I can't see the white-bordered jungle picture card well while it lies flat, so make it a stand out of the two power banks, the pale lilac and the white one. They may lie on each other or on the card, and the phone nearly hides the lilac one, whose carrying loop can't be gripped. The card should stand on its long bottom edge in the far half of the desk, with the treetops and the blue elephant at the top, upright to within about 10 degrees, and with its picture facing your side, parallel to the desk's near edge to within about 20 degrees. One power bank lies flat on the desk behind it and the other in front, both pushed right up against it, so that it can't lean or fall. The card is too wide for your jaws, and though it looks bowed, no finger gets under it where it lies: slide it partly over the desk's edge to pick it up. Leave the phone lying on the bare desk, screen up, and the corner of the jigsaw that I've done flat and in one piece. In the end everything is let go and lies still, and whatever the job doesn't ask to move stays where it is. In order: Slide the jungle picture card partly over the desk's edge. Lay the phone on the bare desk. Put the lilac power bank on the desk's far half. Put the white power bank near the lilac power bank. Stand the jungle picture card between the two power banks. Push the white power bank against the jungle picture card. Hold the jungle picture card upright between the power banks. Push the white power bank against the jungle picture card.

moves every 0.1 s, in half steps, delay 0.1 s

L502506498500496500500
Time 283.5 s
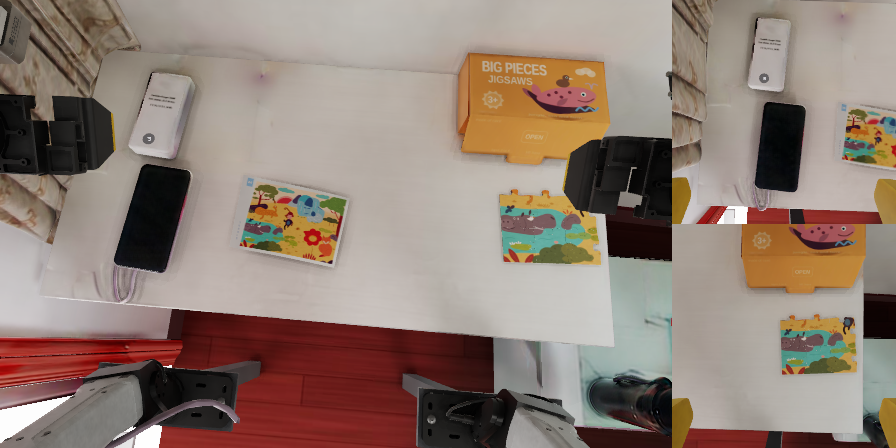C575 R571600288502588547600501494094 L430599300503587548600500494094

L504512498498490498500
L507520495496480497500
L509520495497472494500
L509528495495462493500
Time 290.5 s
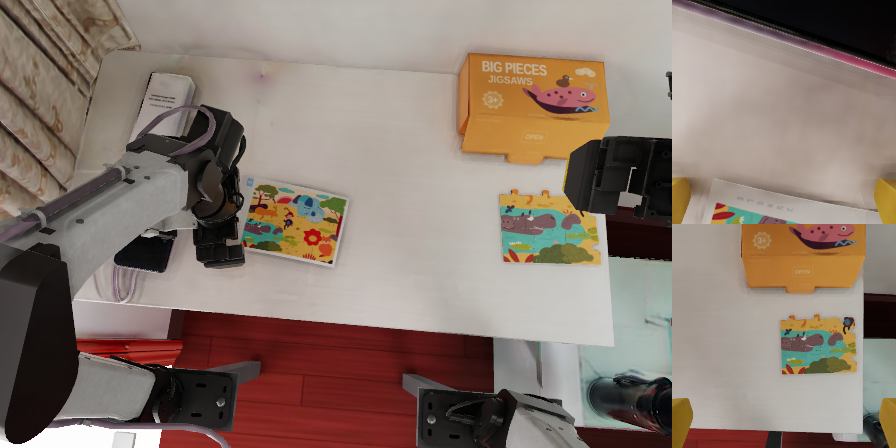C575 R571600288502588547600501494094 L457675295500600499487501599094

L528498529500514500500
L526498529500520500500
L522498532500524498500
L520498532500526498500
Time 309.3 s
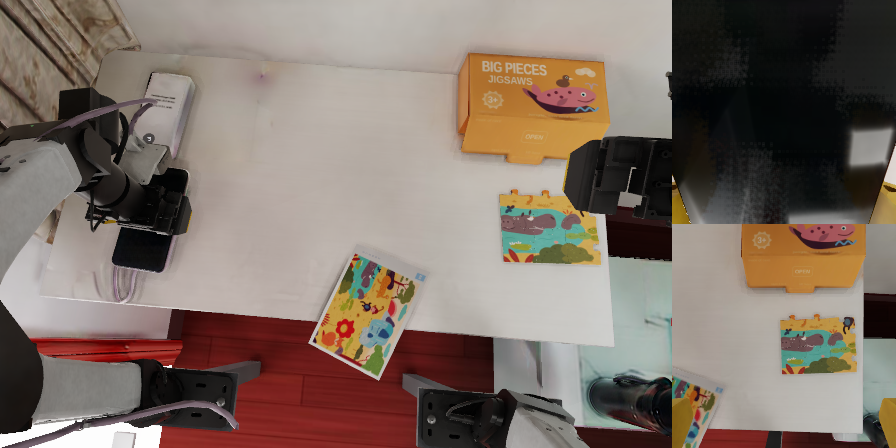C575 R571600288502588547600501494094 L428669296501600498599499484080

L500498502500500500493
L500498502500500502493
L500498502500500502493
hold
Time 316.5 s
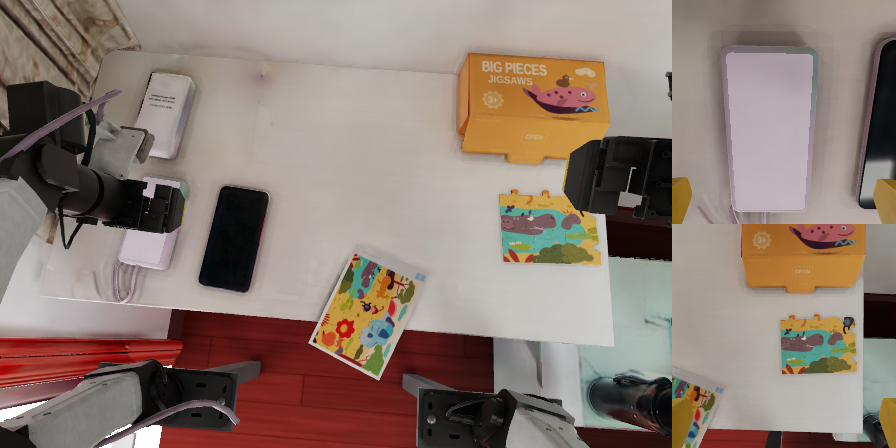C575 R571600288502588547600501494094 L429653296504598517599499485093

L496512498
L496514498
L496512500
L496510500500502500500
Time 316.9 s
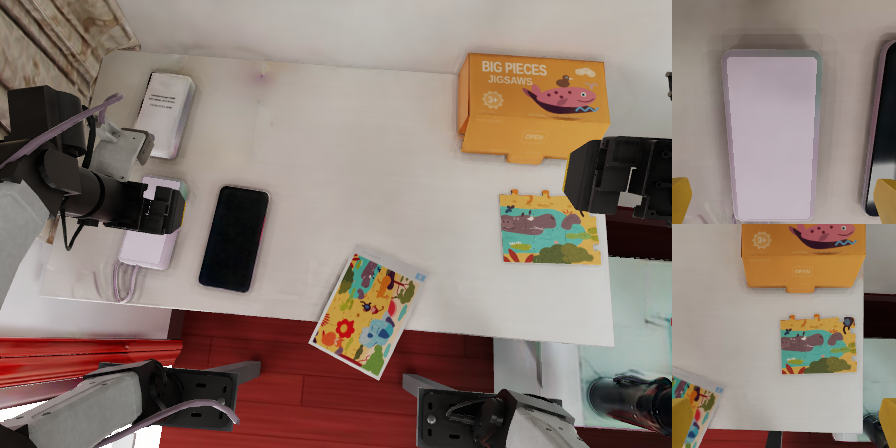C575 R571600288502588547600501494094 L429655296504598519599499484093

L496508500
L496506498
L498504496
L498504496
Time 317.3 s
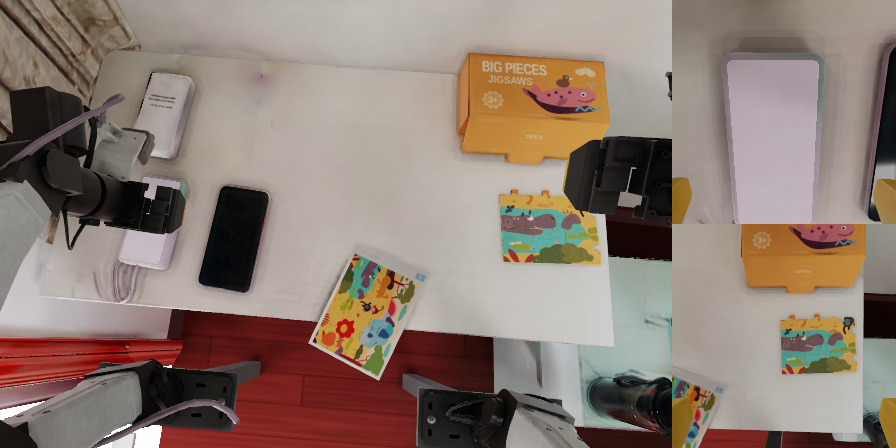C575 R571600288502588547600501494094 L429656297504598519599499484093

L498504496
L498504496
L498504496
hold
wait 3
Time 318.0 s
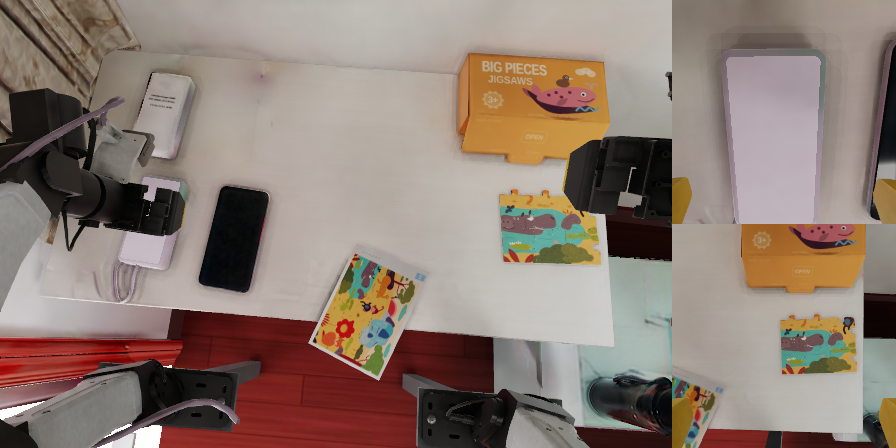C575 R571600288502588547600501494094 L428656296504598519599499483093

L498514498498500500500
L496528497494500499500
L493542493492500499500
L491546493494500499500
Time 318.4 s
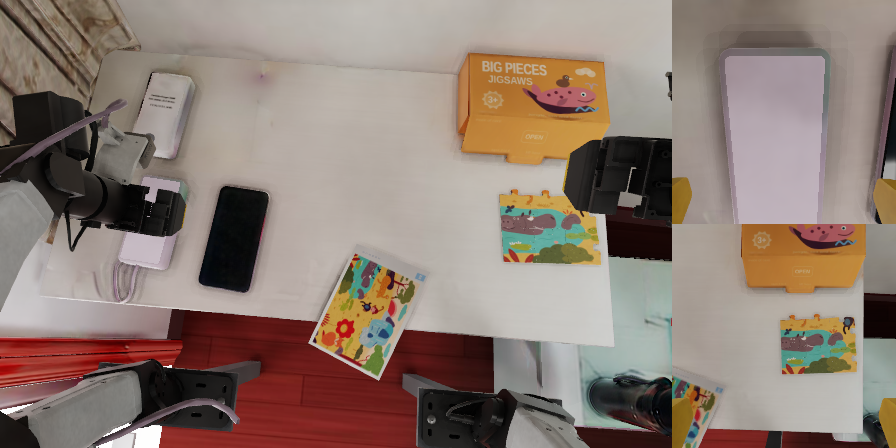C575 R571600288502588547600501494094 L428659296505598517599498483093

L495544493
L497542494
L499540494
L499538494
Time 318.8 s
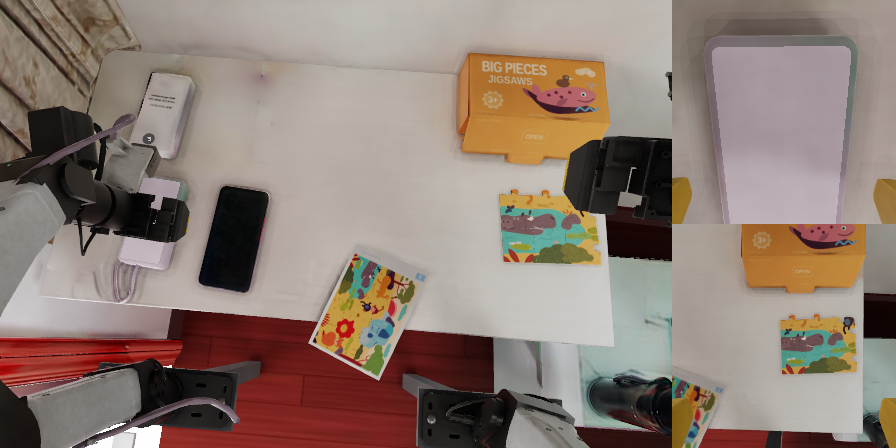C575 R571600288502588547600501494094 L427667296505599516599498483093

L501526494
L502520496
L500518498
L502520498
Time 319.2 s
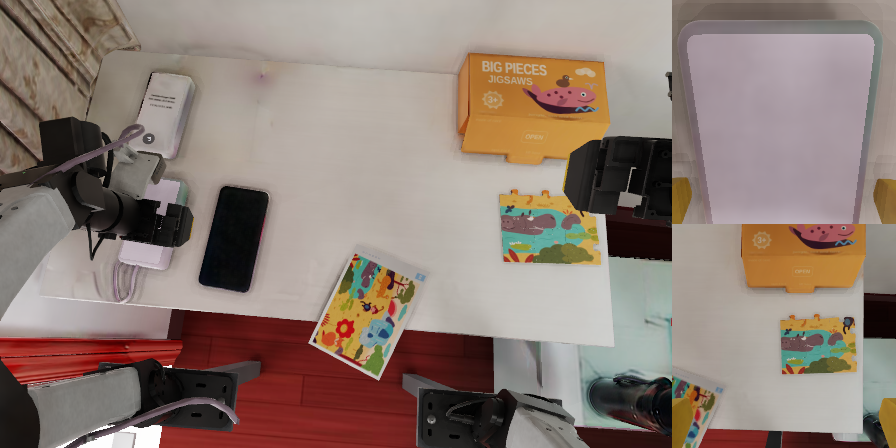C575 R571600288502588547600501494094 L427671295505599516599498483093

L502516496
L502510498
L500506502502500502500
L500502504
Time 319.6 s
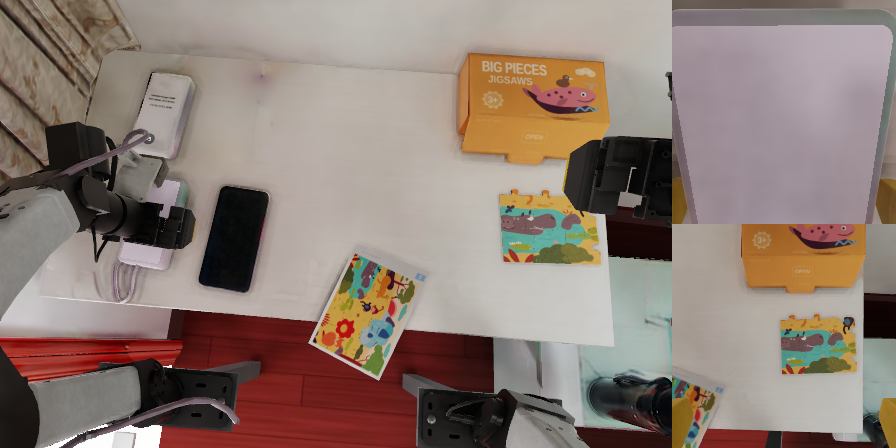C575 R571600288502588547600501494094 L427674295505599516598498483093

L500496502502498502500
L500492504504498502493
L501488506504498502493
L500488504504498502486
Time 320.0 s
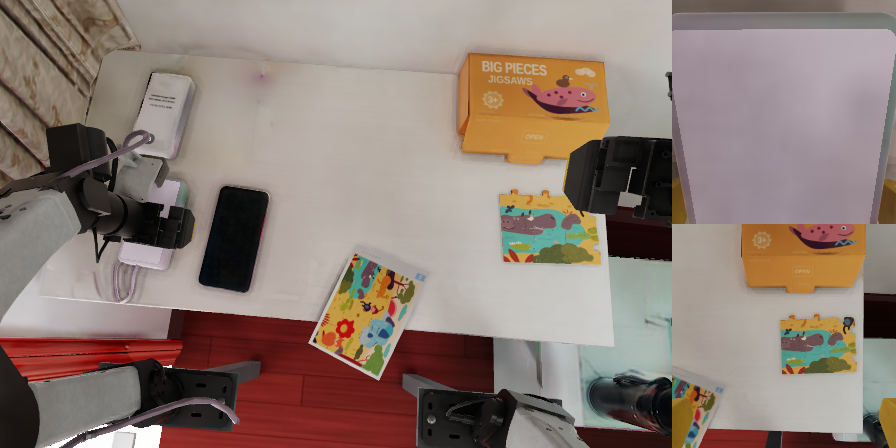C575 R571600288502588547600501494094 L427674295505598517598498483089

L501488506504498502486
L501488506504498502486
L501488506504498502486
L498488504504498502486
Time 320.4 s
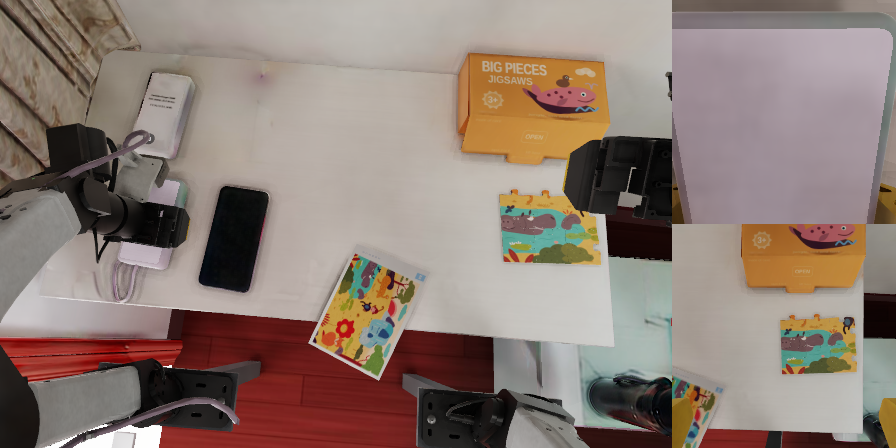C575 R571600288502588547600501494094 L427674295505598517598498483072

L498488504504498502493
L499488506504498502493
L499488506504498502493
L498488504
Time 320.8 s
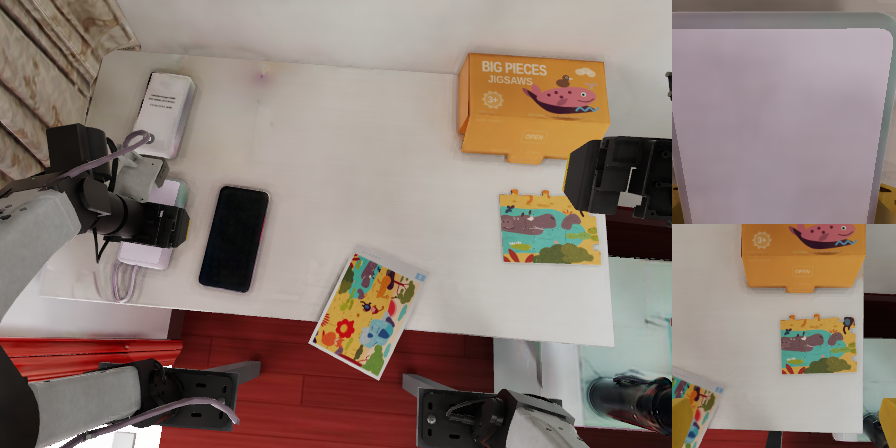C575 R571600288502588547600501494094 L427674295505598517598498483072

L498488504
L499488506
L498488504
L498488504
L498472514506498503490
L495454523510500503490
L504438530510504503490
L513422539512510503490
L529426555512518503490
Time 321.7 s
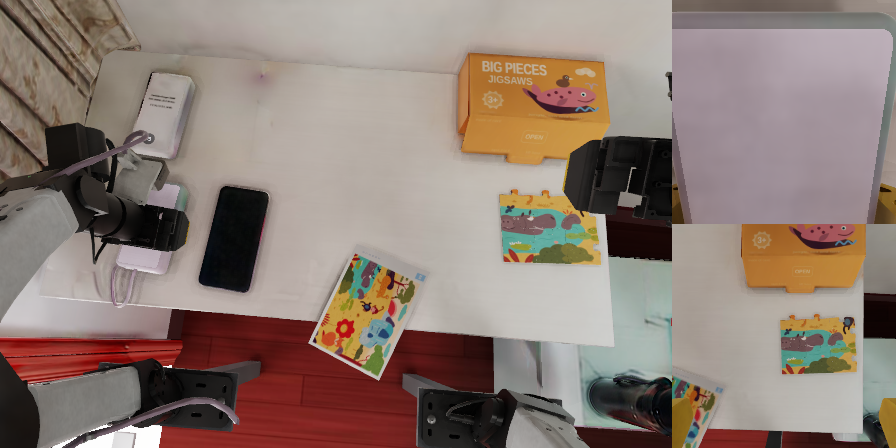C575 R571600288502588547600501494094 L427672293506599513598496483072

L544436561508528501490
L558446565508536501490
L567456568506542499490
L551466554506532499490
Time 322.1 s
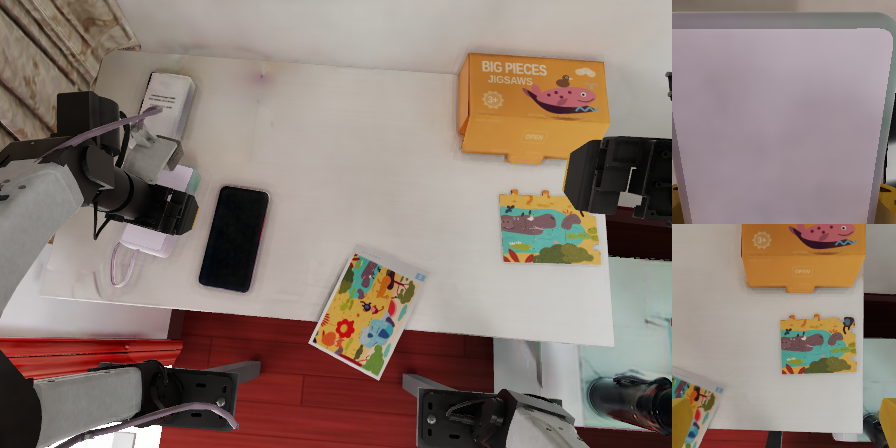C575 R571600288502588547600501494094 L434665300507599512595497469072

L555466556508534497490
L563466557506538497490
L555468552506532497490
L561470553507534495490
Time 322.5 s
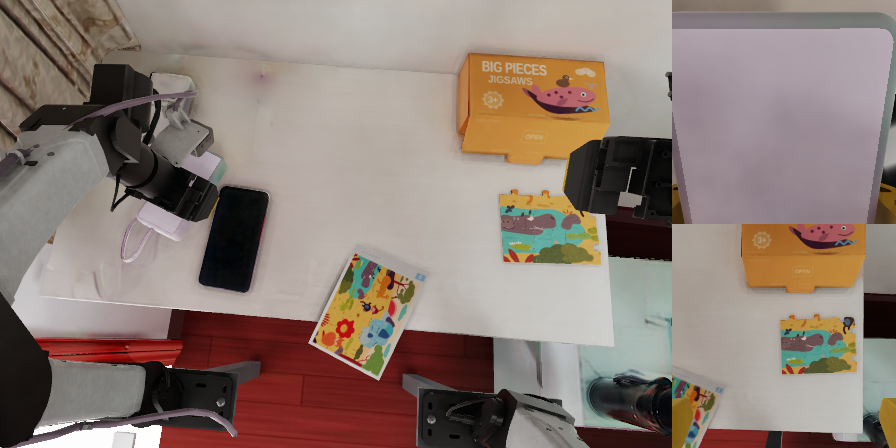C575 R571600288502588547600501494094 L442663306510599509588496452072

L567470556507538495490
L558472547507532495490
L565472551507534495490
L571472552505538495490
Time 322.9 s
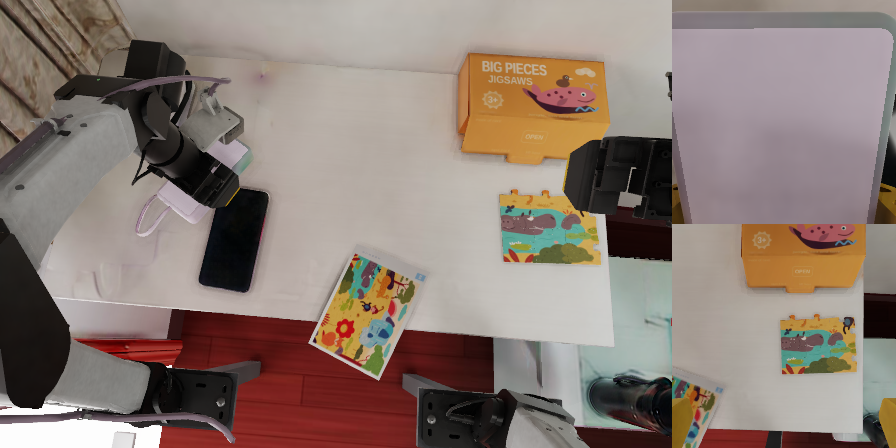C575 R571600288502588547600501494094 L451662311512599506579494439072

L560476547507532495490
L566478546507536495490
L572478550507540495490
L560478545507532495490
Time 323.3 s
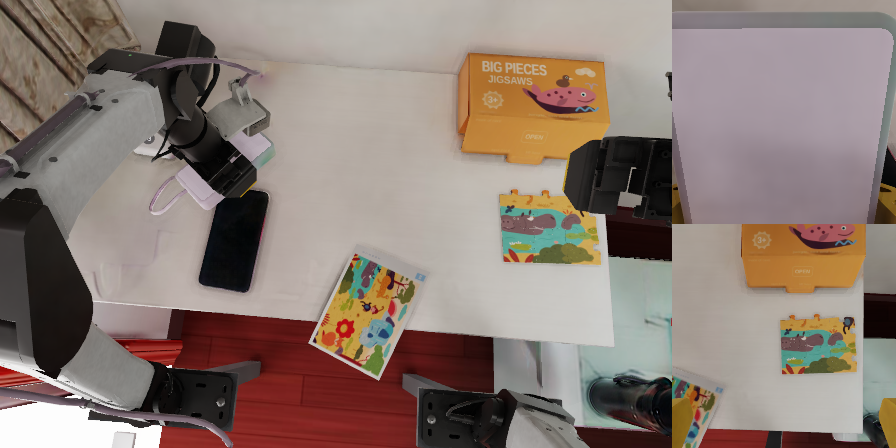C575 R571600288502588547600501494094 L459662316513599503567493427072

L568480542507534493490
L574478545507538493490
L589482554507546493490
L597484551507550493490
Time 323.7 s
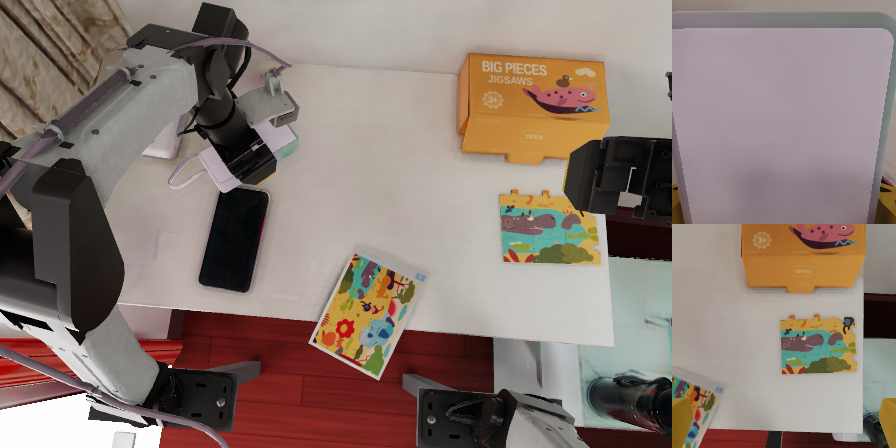C575 R571600288502588547600501494094 L468663322514599500553493416072

L596486547507550491490
L594488545509550491490
L592488543509550491490
L593488539509552491490
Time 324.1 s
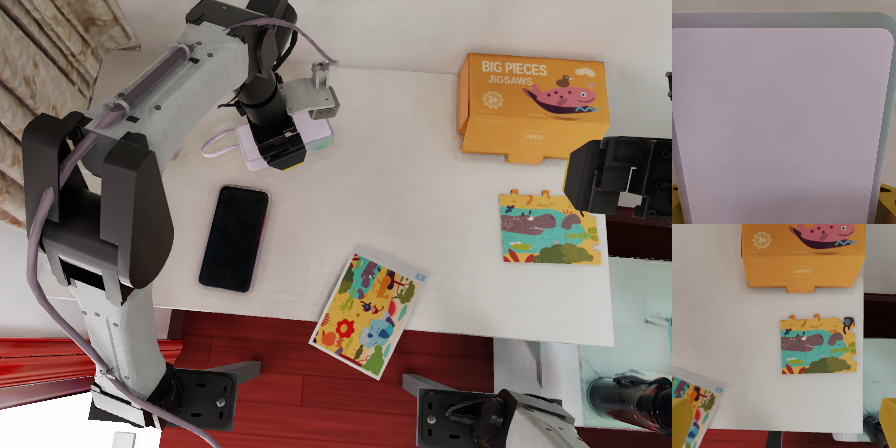C575 R571600288502588547600501494094 L481665329515599497531492405072

L593490537509552491490
L593492533511550489490
L567488522509536489490
L558494517507530491490
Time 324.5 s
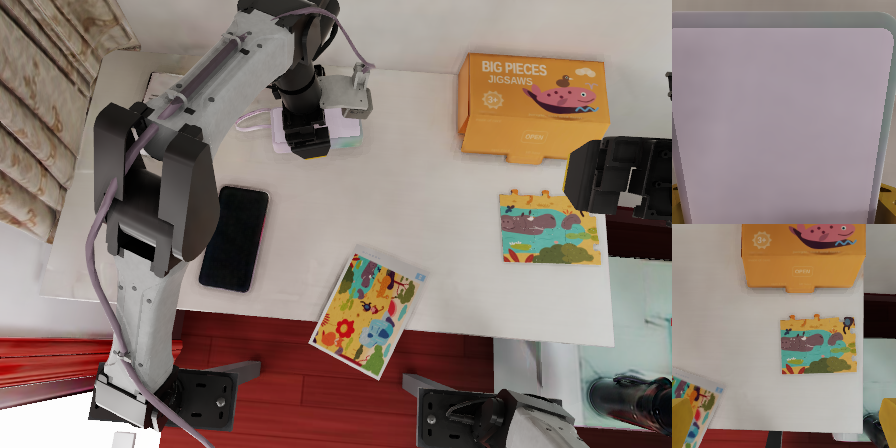C575 R571600288502588547600501494094 L493667334516599495507493400072

L550498516507528491490
L546498517509522491490
L535504506505516493490
L529502505505512491490
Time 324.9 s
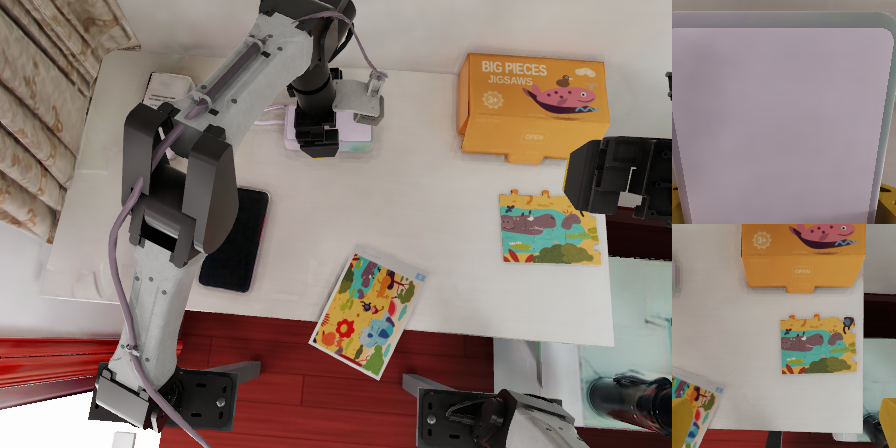C575 R571600288502588547600501494094 L497671335516599493496493400072

L525502507505508491490
L520506502503506494490
L517510494500506496490
L513510494499504494490
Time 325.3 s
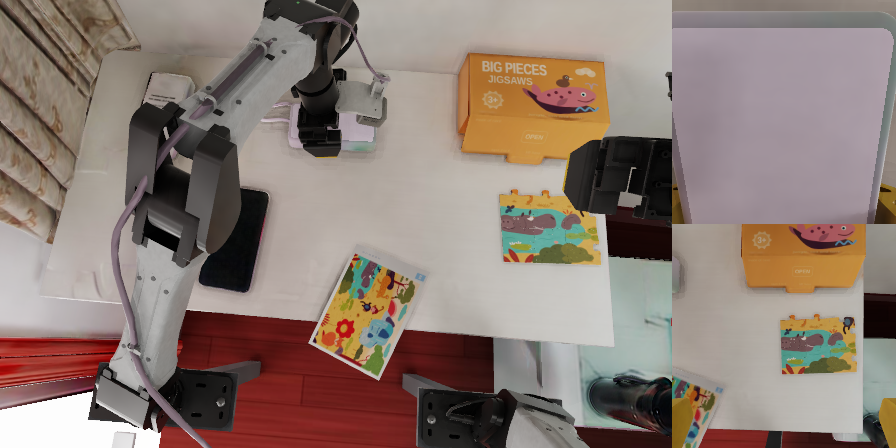C575 R571600288502588547600501494094 L499672336517598495493496400072

L514508498501504494490
L512498501503502494490
L508492503503502494490
L508490501501502494490
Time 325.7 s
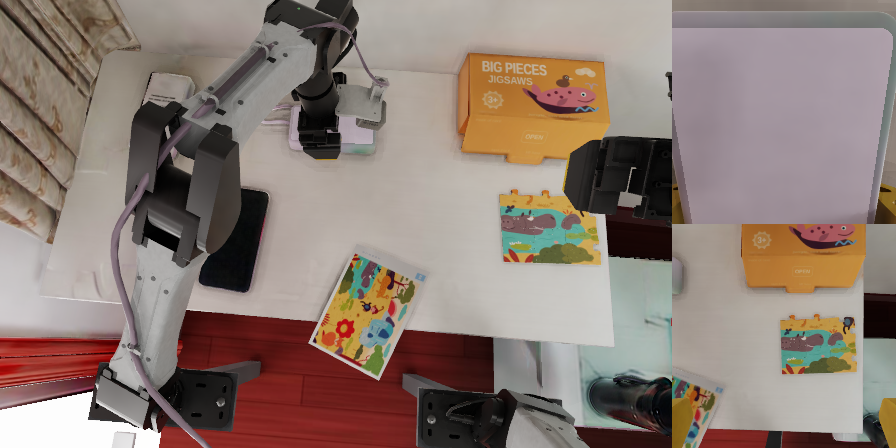C575 R571600288502588547600501494094 L499674336517598496493497400072

L512490499501502494490
L514490498501502494490
L512490499501502494490
L512490499501502494490
L512490499501502494490
L514492498501502494490
L512492499501502494490
L512490499501502494490
